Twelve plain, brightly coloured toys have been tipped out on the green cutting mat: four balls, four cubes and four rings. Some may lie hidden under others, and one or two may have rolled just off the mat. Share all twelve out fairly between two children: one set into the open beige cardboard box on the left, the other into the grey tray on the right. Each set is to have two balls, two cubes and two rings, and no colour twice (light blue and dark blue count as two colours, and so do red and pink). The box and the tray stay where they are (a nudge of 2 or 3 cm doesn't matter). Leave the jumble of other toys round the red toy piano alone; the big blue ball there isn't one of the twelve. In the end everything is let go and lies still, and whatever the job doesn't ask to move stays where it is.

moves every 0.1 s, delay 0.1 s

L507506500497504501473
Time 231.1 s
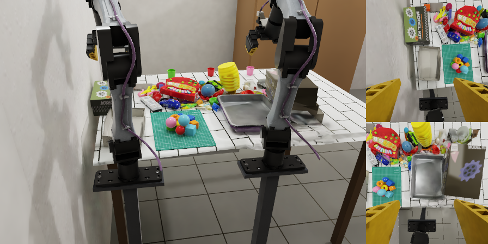C528 R573575522493589546599500514093 L441573504496588548600500510093

L515512500494508502473
L531525501488516503485
L543535502482523504500
L552543502477528506500
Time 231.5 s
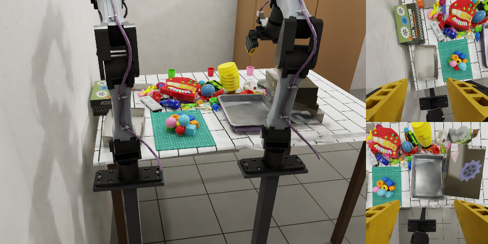C528 R573575522493589546599500514093 L453580506503592539600501491066

L556547500475530507500
L557547498475531509500
L556546498476532510500
L556545499481532510500
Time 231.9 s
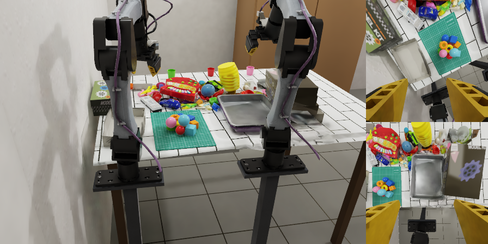C528 R573575522493589546599500514093 L472593509507598519592501460066

L555544499485533510500
L556542501492533508500
L558543506496534506500
L547543508499527504500
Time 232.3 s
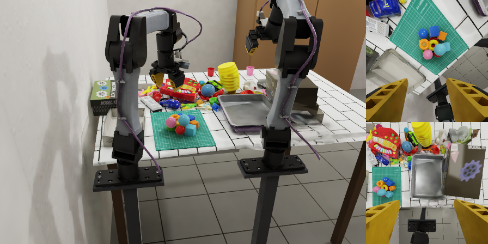C528 R573575522493589546599500514093 L492606509504600504572500430066

L537541509500521503500
L516535501498513503500
L503529494496508504500
L496519492496504504500
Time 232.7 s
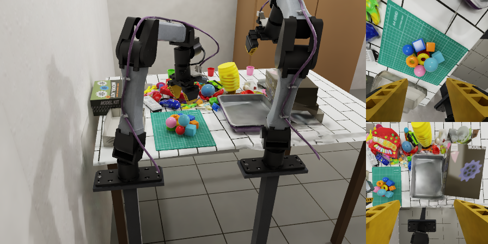C528 R573575522493589546599500514093 L501618510503600502559500419066

L496512494497503504500
L498506496498502503500
L497505496498502503500
L497505495497502504500
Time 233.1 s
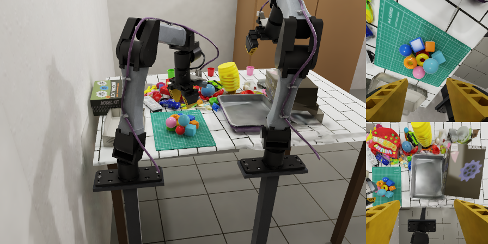C528 R573575522493589546599500514093 L501619510503600502559500419066

L497505494497502504500
L497505494497502503500
L496503495497501503500
L496501495498501502500
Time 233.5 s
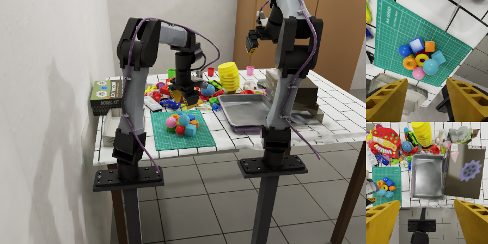C528 R573575522493589546599500514093 L501621509501600501557500418066

L496501496
L497500496
L498500497
L499499498
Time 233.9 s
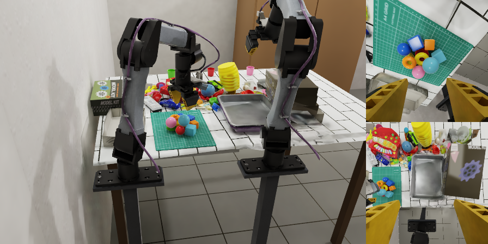C528 R573575522493589546599500514093 L500621508500600500557500418066

hold
hold
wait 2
L509509506504499497500
L517518512508499495500
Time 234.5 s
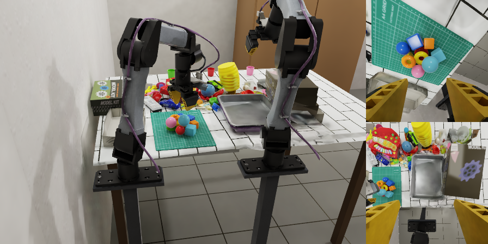C528 R573575522493589546599500514093 L500622508500600499556500417066

L514530507506499496500
L510535504504499497500
L505531503503498498500
L505525505502497498500
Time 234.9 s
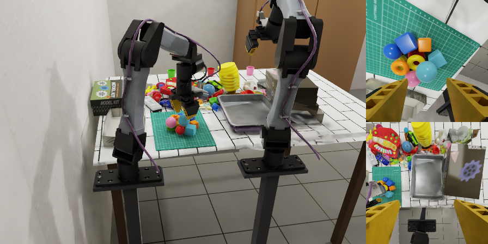C528 R573575522493589546599500514093 L500633505499600498555499416066

L506517507503497498500
L506512506502497498500
L505508506502497498500
L505505506502497498500
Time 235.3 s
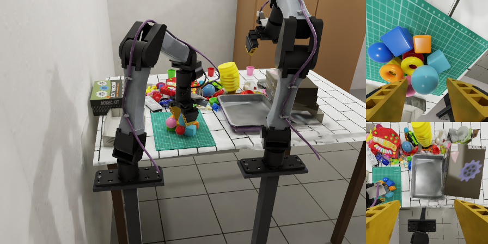C528 R573575522493589546599500514093 L500636504498600497555499416066

L506504506503497498500
L505503506502497498500
L505503506502497498500
L505502506502498498500
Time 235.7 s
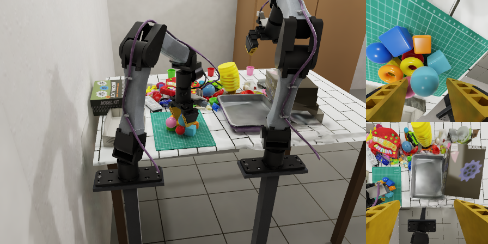C528 R573575522493589546599500514093 L501636505499600498555499417066

L505502505502498498500
L504501504
L503500502
hold
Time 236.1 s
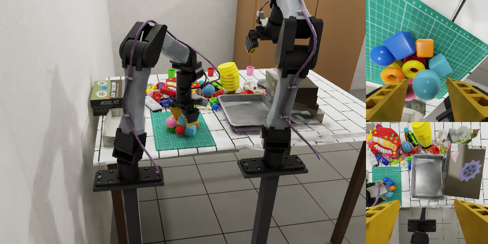C528 R573575522493589546599500514093 L501637506500600500557500418066

hold
hold
hold
L500500500500500500460
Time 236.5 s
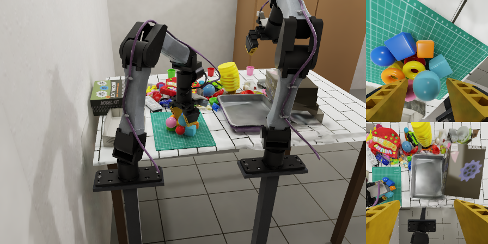C528 R573575522494589546599500514093 L502637506500600500557500418066

L500500500500500501460
L500500500500500500460
L500500500500500500460
L499499500500500500460
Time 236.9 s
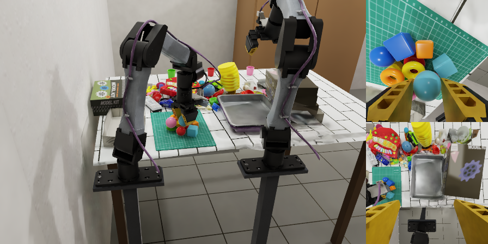C528 R573575522494589546599500514093 L502637506500600500557500418044

L499500500500500500460
R490506498497500501472 L499487501504500498490
R480511497494501502472 L500475501508500496490
R459523493488500503485 L494458500513499493490
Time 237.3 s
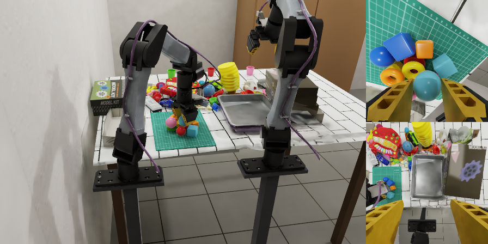C528 R569575522491589545599501517066 L502635506501600501557501418044

R446534490483500503500 L489442500518497490490
R436542487478501501500 L465451495511492494490
R435545485476503499500 L443468490502488500490
R435545484477506495500 L423492483491485505490
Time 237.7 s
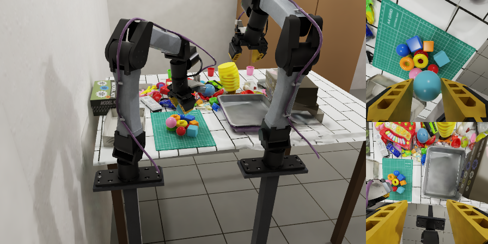C528 R548585520486594530597507525066 L495621507508599515563507423044

R437545482477507492500 L418504475486486507490
R438543482480507490500 L420504473487488505490
R438539485484507490500 L423500473491490502490
R438534486489507491500 L423502490502491501490
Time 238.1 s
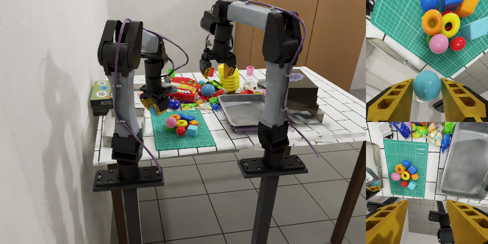C528 R521601515493599507597505526066 L465625502500600502580501440044

R437533486493507493500 L423506506511492502490
R435535488495506494500 L445525502508496502490
R431536492498506496500 L467540496504500501490
R436536499501505499500 L488540490500504500490
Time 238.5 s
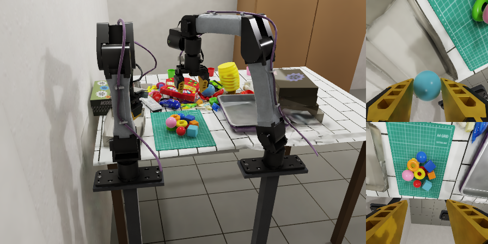C528 R501611511498600501597502526066 L448633499499600503586502449044

R443535502503504502500 L496534492499504500490
R471531500501504499500 L497521498500503500490
R491527498499504496500 L497514499500502500490
R502518499499504496500 L497507500
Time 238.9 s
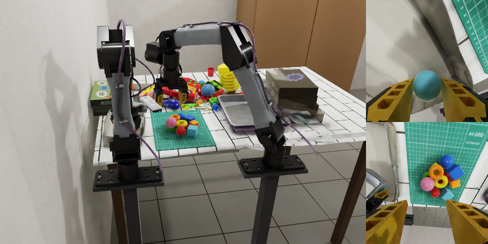C528 R487621510496600502597503525066 L449642496500600499585499447044

R505514498499503495500 L497503499
R506512498498502495500 L497501499
R505510498499502496500 L497501499
R506510498499501495500 L497501499
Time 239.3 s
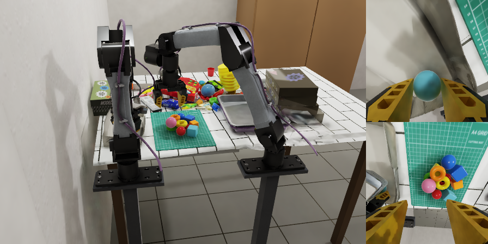C528 R487622510497600502597503523066 L448643496500600499585500447044

R506510498498501495500 L497500498
R506508498499501496500 L498500498
R505507497499501496500
R505503498499501497500
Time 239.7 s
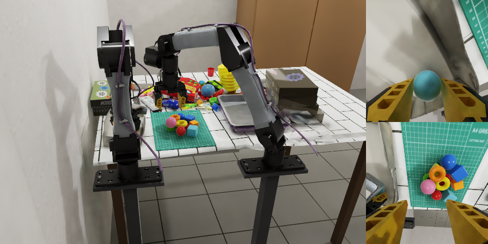C528 R488625510499600501597501522066 L448643495500600499584499446044

R502501498
R502500498
R502499498
R502499498
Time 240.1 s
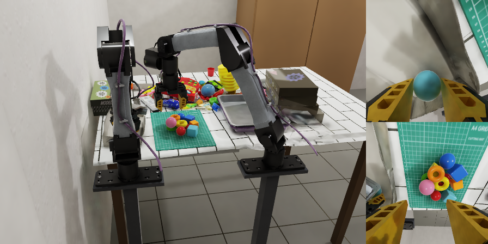C528 R489625510500600501598500522066 L448643495500600499584499446044

R502499498
R501499498
R501499498
hold
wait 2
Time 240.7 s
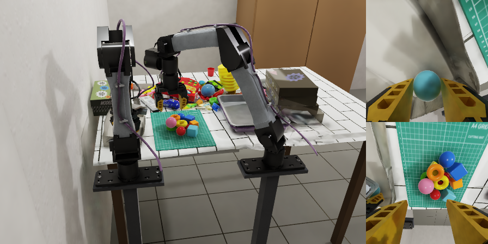C528 R489625509501600500598499522066 L448643495500600499584499446044

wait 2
R499499501
hold
R499499501
hold
R491509507503500504500 L500500500500500500517
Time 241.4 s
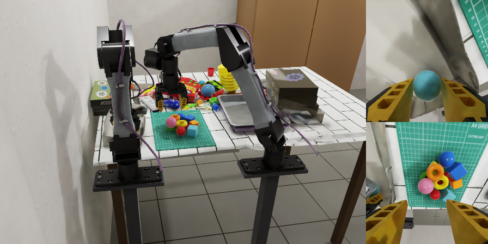C528 R489625509501600500598499522066 L448643495500600499584500446044

R482519512505500507500 L500500500500500500517
R487531509504500505500 L500500500500500500516
R494542504501500502500
R499539500500500500500
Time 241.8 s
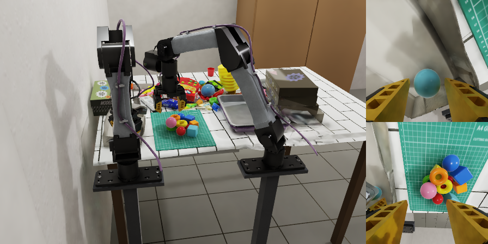C528 R488631510500600501598500522066 L448643495500600499584500446060

R499531501500500501500
R497521502501500502500
R497515502501500502500
R497512502
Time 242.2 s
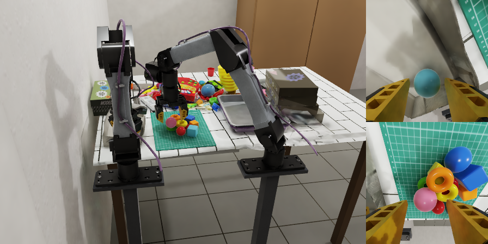C528 R489638509502600500598498522066 L448643495500600499584500446060

R498510501
R498509501
R498508501
R497507502
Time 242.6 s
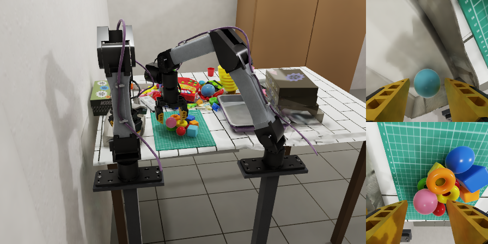C528 R489639509502600500598498522066 L448643495500600499584500446060

R498507502
R498506501
R498504501
R498502501
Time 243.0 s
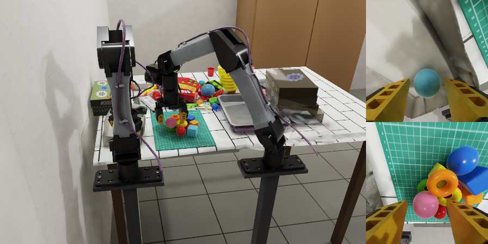C528 R489640510501600500598499522066 L448643495500600499584500446060

hold
hold
hold
hold
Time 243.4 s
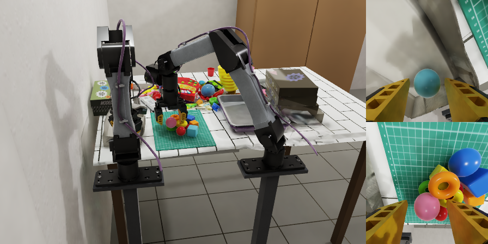C528 R488640510500600501598500522066 L448643495500600499584500446060

R501500499500500500460
R501500499500500500460
R501499499500500500460
R500499499500500500460
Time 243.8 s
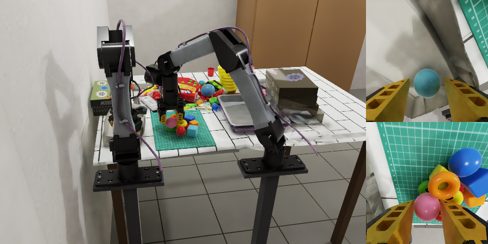C528 R488640510500600501598500522041 L448643495500600499584500446060

R500499499500500500460
R500499499500500500460
R500486500502499503490 L500490499504500501500
R499473500504499506490 L500480499507500501500
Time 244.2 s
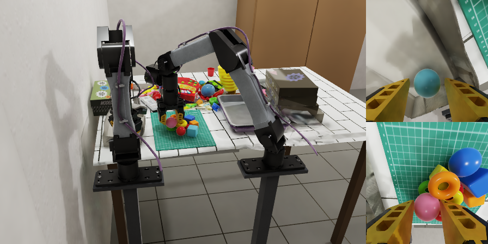C528 R488640510500600501598500522041 L448643495500600500584500446060

R507456501506499509490 L501467494510500502505
R514438503509500512490 L502460487510499502505
R537441508508500510490 L507451494505501501500
R558454513505499504490 L511446504501502500500
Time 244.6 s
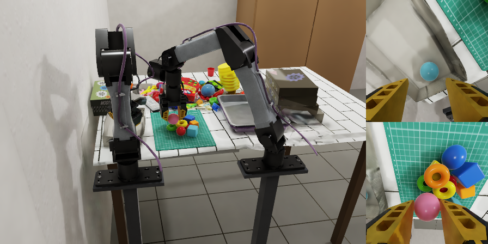C528 R492630508494600505597505522041 L448630495497599516584511447064

R578476516500499498490 L529457518494505498500
R584489515497498494490 L545472525490508497500
R585493508495495494490 L558492522483508497500
R583489506495494495490 L559500519481507499500
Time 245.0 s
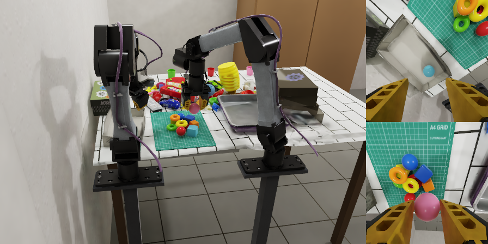C528 R517628515498600503599501517041 L459618504500599514577508437064

R582486505497493497490 L558498521485505500500
R582486505498492499490 L558496523489505501500
R580490517505490501490 L557498524493505501500
R576493530512488502490 L556500525494505501500
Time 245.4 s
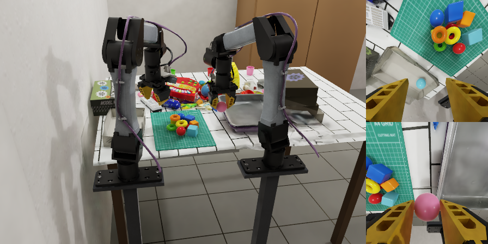C528 R544628519500600500599500515041 L479617514501600505570503429064

R558513522510489502490 L547509522497504501500
R541531513507491501490 L539515521499502500500
R520535501503492500490 L522521507497500501500
R508530499501493500490 L512522502496499501500
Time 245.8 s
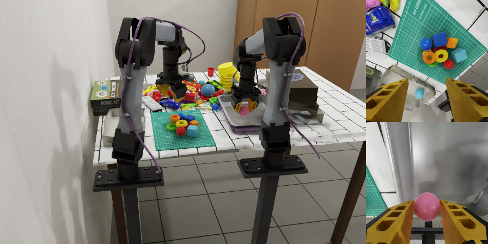C528 R561637519500600500598500519041 L491619519501600502566501425064

R503519503502495500490 L507516501497499501500
R503513503501497500490 L505514500497499501500
R503505505 L505513500497500501500
R502501505 L505513500497500501500
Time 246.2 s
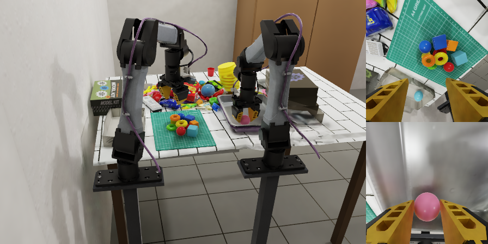C528 R561643518500600499598500521041 L491620519501600503567501426064

R502499505 L505513499497500501500
R503499504 L505513499496500501500
R503499504 L504511499497500501500
R503499504 L503506500
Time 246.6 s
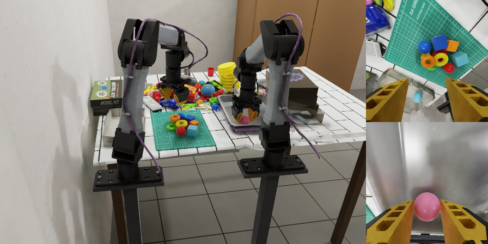C528 R561643518500600499598500522041 L492623519499600500567500426064

R502499503 L502500500
R502499503
R501499502
R501499502
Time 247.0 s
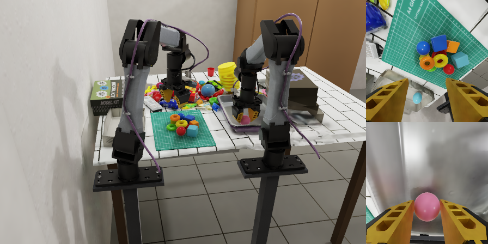C528 R562643519500600500597500523041 L493624519499600500567500426064

hold
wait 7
R500499501500500500518 L505510509504500498500
R500499501500500500518 L509520518508500497500
R500499501500500500517 L507533512505500498500
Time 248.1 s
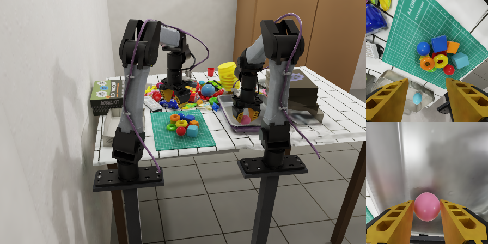C528 R562643519500600500597500523058 L494626521501600503567502426064

L504541503501500499500
L500538498498499501500
L499532497
L500522499499500500500
